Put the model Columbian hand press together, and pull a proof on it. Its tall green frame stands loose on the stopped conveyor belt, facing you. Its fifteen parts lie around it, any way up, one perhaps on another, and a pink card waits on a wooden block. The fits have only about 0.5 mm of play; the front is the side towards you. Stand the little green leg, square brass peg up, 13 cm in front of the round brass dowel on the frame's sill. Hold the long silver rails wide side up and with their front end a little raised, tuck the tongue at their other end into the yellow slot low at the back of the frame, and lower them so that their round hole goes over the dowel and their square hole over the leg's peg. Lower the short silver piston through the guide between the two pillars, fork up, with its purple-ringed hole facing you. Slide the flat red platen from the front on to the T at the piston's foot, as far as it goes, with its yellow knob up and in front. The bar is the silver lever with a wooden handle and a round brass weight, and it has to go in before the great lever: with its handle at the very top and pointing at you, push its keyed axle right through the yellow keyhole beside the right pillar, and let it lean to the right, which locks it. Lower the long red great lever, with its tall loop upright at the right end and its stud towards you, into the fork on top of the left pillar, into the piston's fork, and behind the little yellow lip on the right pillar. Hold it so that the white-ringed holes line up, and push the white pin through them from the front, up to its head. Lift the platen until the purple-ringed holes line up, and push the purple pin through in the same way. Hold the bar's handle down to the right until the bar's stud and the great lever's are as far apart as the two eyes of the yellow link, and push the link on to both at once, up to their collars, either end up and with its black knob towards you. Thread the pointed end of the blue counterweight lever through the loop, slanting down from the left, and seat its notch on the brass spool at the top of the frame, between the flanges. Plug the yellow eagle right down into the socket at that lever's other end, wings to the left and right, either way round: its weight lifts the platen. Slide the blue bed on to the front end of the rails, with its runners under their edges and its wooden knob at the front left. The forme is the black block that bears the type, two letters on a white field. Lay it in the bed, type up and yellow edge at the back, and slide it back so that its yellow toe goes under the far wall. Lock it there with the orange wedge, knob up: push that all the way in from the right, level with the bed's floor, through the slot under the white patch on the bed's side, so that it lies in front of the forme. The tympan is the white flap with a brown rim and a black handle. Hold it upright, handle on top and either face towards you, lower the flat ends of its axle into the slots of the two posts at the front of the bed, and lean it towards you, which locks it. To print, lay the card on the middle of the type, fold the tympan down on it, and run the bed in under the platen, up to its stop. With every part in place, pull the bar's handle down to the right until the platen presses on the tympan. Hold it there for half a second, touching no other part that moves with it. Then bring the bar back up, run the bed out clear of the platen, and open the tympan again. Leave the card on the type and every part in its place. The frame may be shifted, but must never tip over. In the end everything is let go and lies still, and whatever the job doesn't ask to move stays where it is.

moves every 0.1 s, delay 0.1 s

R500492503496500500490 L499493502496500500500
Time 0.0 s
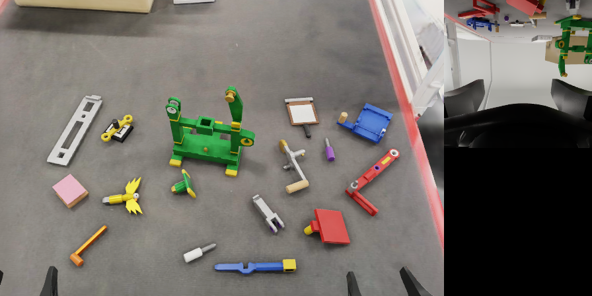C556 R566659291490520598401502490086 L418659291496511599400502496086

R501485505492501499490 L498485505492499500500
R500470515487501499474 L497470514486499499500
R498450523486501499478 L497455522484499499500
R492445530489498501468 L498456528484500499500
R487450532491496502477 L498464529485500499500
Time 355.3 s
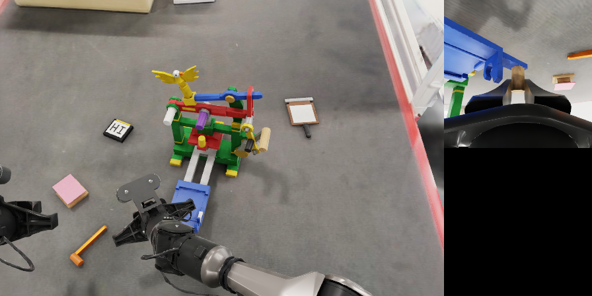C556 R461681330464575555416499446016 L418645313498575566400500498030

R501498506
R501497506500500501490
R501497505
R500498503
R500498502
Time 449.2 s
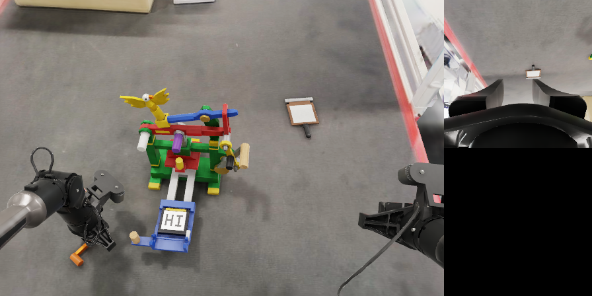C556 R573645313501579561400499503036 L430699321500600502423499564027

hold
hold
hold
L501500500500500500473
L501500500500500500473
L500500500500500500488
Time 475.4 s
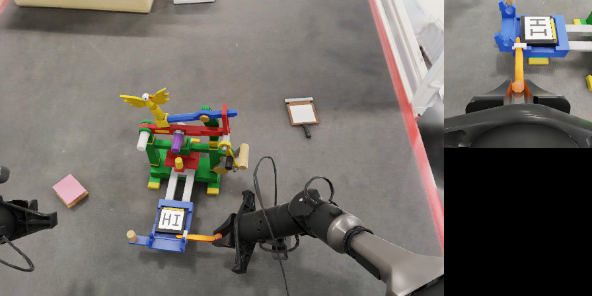C556 R497684314426567508511499599015 L418644314498574567400500497022

hold
hold
R498500501
R495501502500501500490
R495501503
R493501504
R500500500500500500490
hold
hold
hold
R500500500
R501500501
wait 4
R501504498499500502490
R500507496498499504490
R498504496499500503490
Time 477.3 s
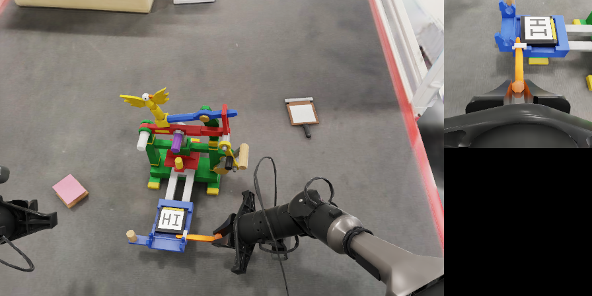C556 R497684314426566509511499599015 L418644314498574567400500497022

R496500495501502500490
R496495499502501497490
R496492504503501495490
R498496506501497496490
R500500506499495497490
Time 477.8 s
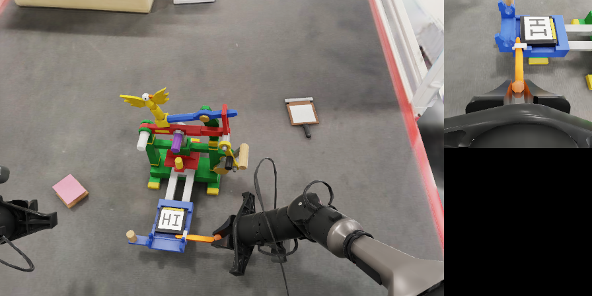C556 R497683313427568510512498599015 L418644314498574567400500497022

R499501505499495499490
R499503502498497502490
R500506499498498503490
R500507498498499504490
R498503498499501502490
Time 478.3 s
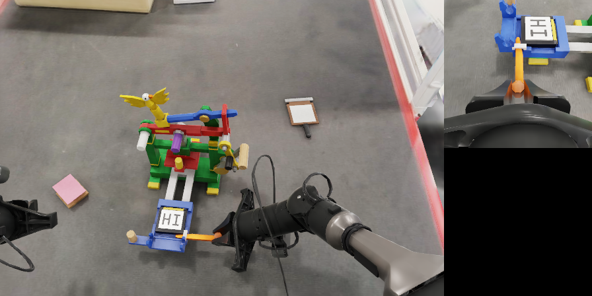C556 R497684314426567507509499600015 L418644314498574567400500497022

R497499498501502500490
R497499498
R498500499
R498500499
hold
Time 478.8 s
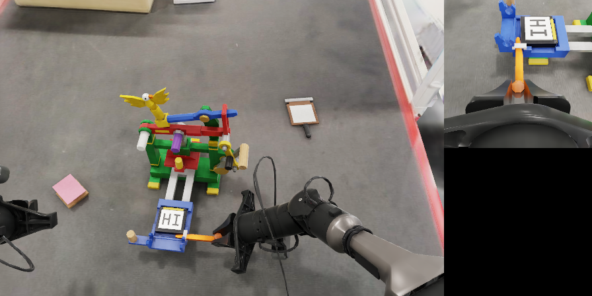C556 R497684314426567508510499599015 L418644314498574567400500497022

hold
hold
hold
hold
hold
